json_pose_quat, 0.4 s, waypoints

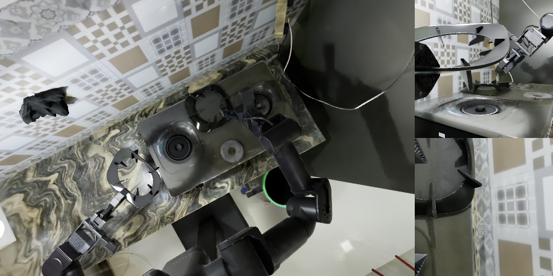R 472 -507 237, 69 -1 -72, -7 -100 -5, 103. L 339 89 293, 36 -93 -6, -2 5 -100, 7. Camera 290 -283 1146, 9 -5 -100, -50 -87 -1
{"right": {"position": [0.472, -0.507, 0.237], "rotation": [0.010, -0.927, 0.041, -0.373], "gripper": 0.103}, "left": {"position": [0.339, 0.089, 0.293], "rotation": [0.126, -0.136, 0.714, -0.675], "gripper": 0.007}}

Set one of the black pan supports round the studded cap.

{"right": {"position": [0.466, -0.493, 0.239], "rotation": [-0.004, -0.939, 0.015, -0.343]}, "left": {"position": [0.339, 0.088, 0.293], "rotation": [0.128, -0.138, 0.718, -0.670], "gripper": 0.000}}
